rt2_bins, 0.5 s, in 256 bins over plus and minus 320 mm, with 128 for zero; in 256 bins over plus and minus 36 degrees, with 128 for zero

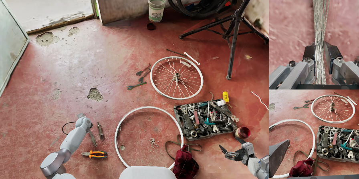R 303 -442 523, 75 32 -58, 39 -92 1, 101. L 515 413 23, 23 12 -97, 47 -88 0, 14. Camera 42 34 1524, 49 1 -87, 2 -100 0

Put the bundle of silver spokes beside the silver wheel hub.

0 128 128 128 128 128 128 0 128 128 126 128 128 128 164
